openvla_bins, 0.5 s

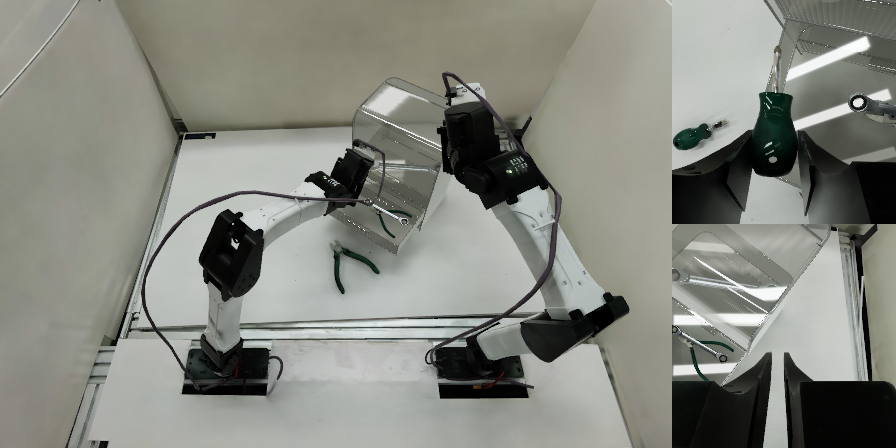R 253 -150 772, 15 -49 86, 97 -9 -22, 10. L 18 -95 1009, 10 -31 95, 92 39 3, 34. Camera 956, -3 -52 -85

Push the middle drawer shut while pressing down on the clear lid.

143 80 155 144 137 169 26 133 140 156 127 129 130 0
